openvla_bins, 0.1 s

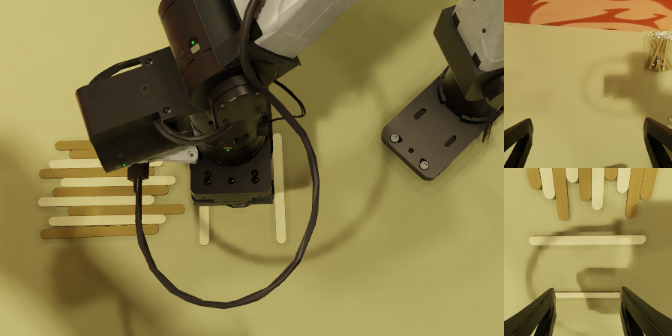R -14 3 726, 4 35 94, -2 -94 35, 55. L -453 75 429, -33 -4 94, 71 -66 22, 98. Camera 737, 0 -33 -94

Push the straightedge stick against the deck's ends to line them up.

130 129 132 130 134 126 145 128 128 128 128 128 128 255
